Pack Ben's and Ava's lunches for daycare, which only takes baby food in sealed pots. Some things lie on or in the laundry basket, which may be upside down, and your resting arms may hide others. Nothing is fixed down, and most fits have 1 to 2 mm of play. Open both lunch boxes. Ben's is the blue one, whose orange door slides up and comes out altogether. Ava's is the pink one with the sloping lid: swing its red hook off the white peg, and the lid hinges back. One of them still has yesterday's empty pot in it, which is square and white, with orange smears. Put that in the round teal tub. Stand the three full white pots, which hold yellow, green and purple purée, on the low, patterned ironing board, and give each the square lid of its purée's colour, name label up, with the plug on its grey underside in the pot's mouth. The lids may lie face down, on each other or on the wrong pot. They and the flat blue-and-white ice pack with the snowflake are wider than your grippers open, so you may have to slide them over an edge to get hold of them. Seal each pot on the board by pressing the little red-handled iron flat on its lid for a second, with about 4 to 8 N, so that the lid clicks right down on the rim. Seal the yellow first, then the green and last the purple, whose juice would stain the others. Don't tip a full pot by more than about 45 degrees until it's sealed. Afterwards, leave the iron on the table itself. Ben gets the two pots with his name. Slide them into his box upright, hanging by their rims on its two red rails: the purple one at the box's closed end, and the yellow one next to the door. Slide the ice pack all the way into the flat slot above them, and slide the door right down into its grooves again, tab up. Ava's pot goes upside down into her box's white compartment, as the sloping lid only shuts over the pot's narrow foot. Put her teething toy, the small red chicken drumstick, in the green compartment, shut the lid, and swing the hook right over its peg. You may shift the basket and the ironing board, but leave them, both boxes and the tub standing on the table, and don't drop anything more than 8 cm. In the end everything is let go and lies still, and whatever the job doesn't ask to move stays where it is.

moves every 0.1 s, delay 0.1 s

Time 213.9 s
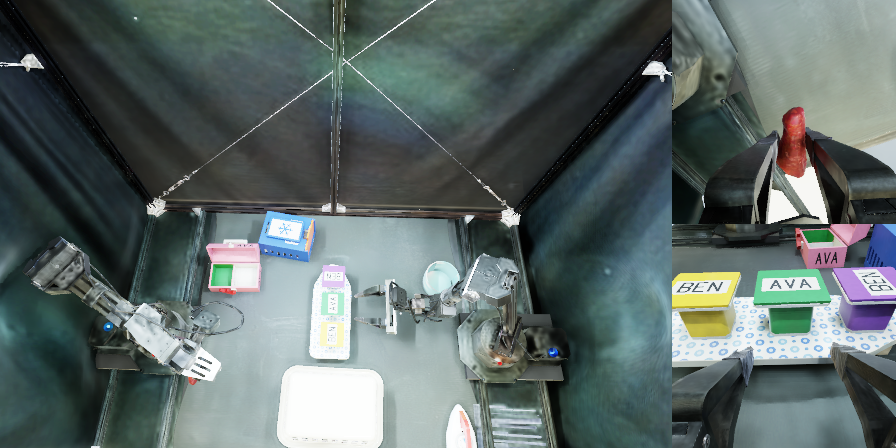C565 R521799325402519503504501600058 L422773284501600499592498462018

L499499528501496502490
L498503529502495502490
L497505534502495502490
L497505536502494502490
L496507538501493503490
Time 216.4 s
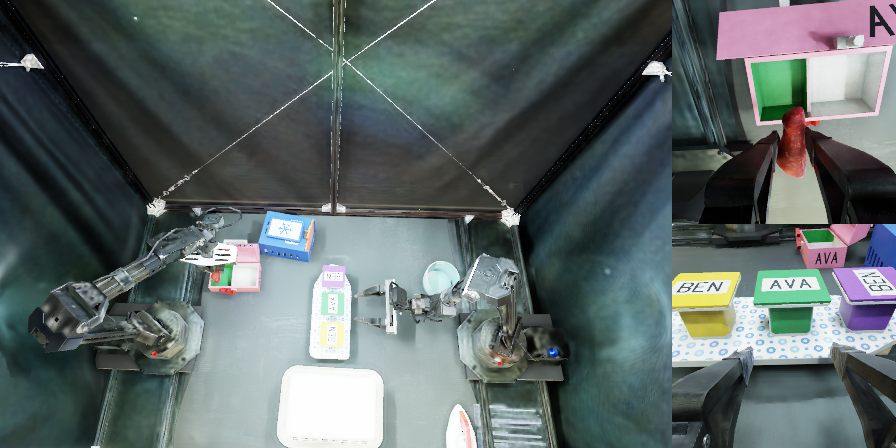C565 R521799325402519503504501600058 L422789349501600501600499496018

L497518504499498501490
L497515503
L497513502
L497512502498498501490
L497512502
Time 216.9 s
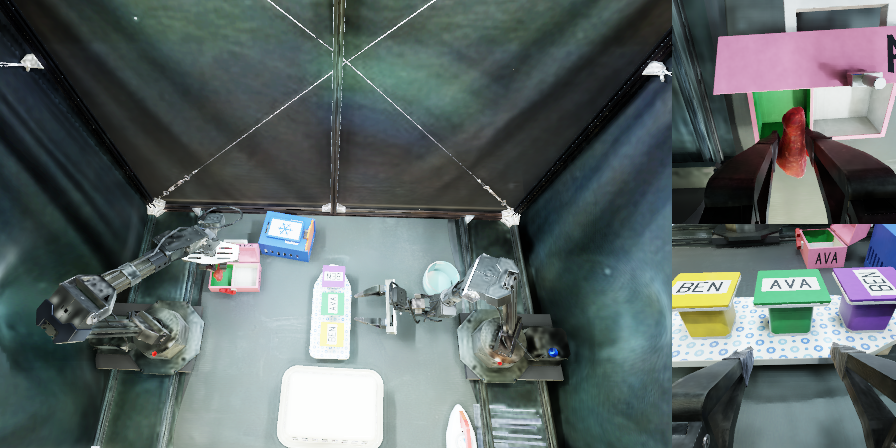C565 R521799325402519503504501600058 L422794352501600501600499499018

L497512502
L498510500
L497508498
L498506497
L497505497
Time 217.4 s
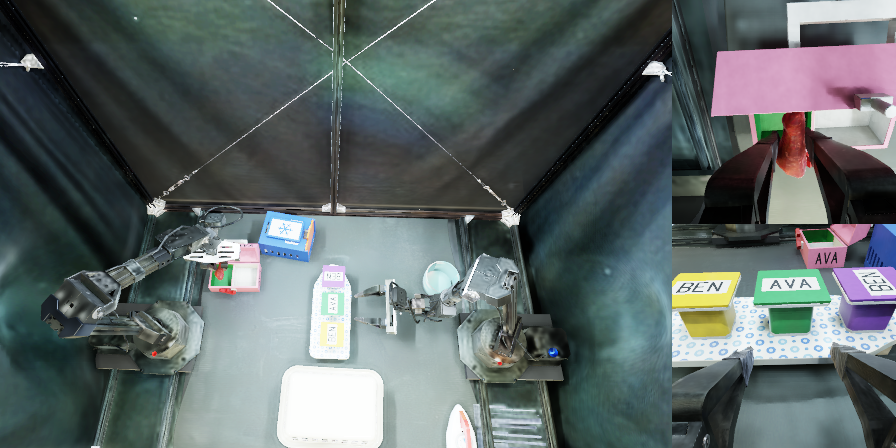C565 R521799325402519503504501600058 L421797354501600501600499500018

L497505497
L498505497
L498504498
L499502498
hold
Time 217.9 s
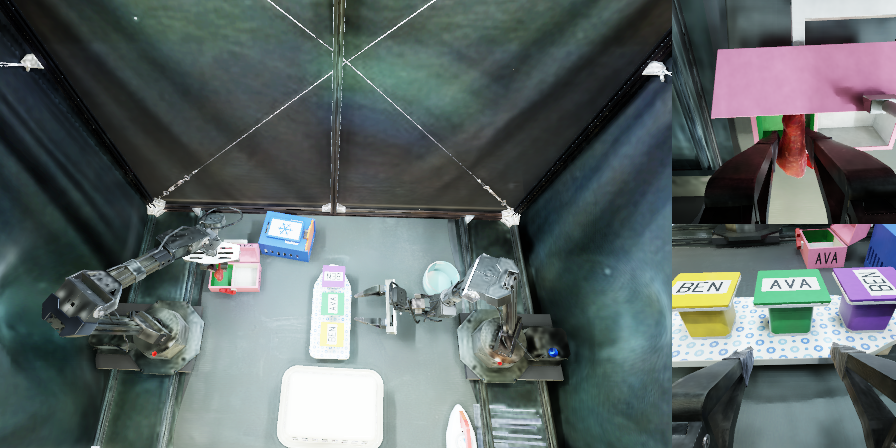C565 R521799325402519503504501600058 L421798353500600500600500500018

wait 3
L500508500
L500517500
L499519501
L499518501
L499515501
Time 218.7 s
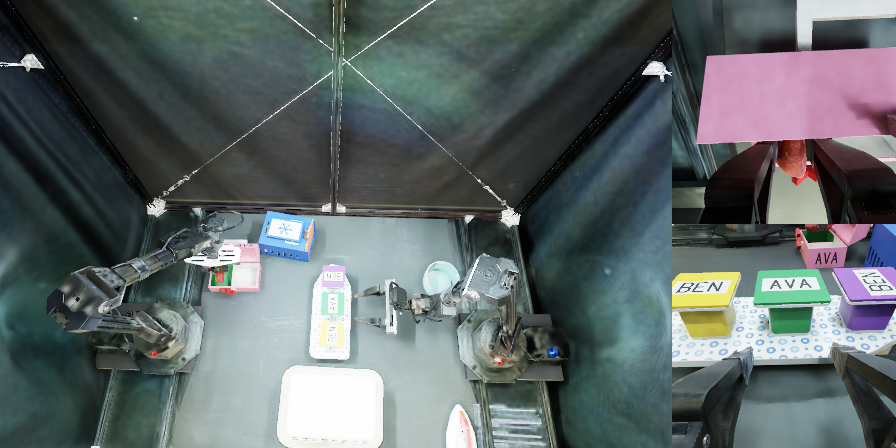C565 R521799325402519503504501600058 L421803353500600500600500500018

L500513500
L500510500
L500507500
L500506500
L500507500
